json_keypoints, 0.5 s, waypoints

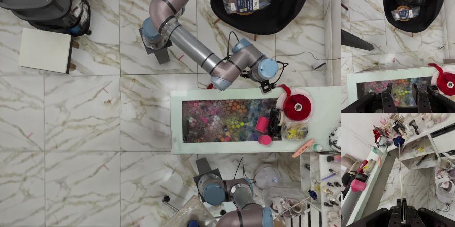R 192 -761 112, 59 52 -62, 2 -78 -63, 6. L 366 44 402, 0 0 -100, 91 -42 0, 43. Camera 0 10 1981, -4 0 -100, 94 -35 -4
{"right": {"points": [121.6, -823.4, 186.5, 192.1, -751.4, 120.1, 192.7, -771.6, 103.8]}, "left": {"points": [366.2, 44.3, 522.0, 395.2, 31.0, 402.1, 337.6, 57.4, 402.0]}}

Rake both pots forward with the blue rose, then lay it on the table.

{"right": {"points": [92.3, -729.4, 39.7, 181.9, -668.0, -12.1, 178.4, -679.5, -28.0]}, "left": {"points": [366.6, 43.9, 521.8, 395.2, 30.8, 401.7, 337.4, 57.8, 401.9]}}
